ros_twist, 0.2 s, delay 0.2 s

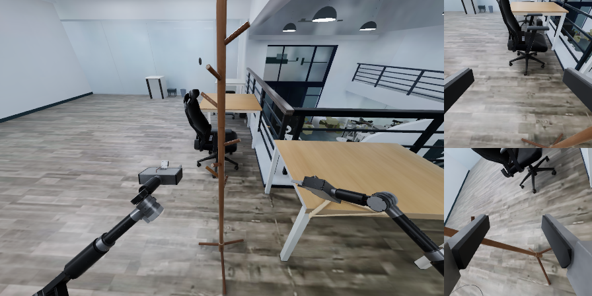R 676 -371 964, 75 45 -48, 8 -78 -62, 47. L 717 256 1030, 93 -1 -36, -1 -100 0, 81. Base. Head 0 32. Camera 136 -1 1519, 84 1 -54, 1 -100 0

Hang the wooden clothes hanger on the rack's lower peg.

right_twist: {linear: {x: -0.030, y: -0.204, z: -0.070}, angular: {x: 0.24, y: 0.65, z: -0.79}}
right_gripper: {position: 0.045}
left_twist: {linear: {x: 0.001, y: 0.127, z: -0.213}, angular: {x: -0.01, y: 0.25, z: 0.01}}
left_gripper: {position: 0.082}
cmd_vel: {linear: {x: 0.000, y: 0.000}, angular: {z: 0.00}}
head: {pan: 0.00, tilt: 0.00}
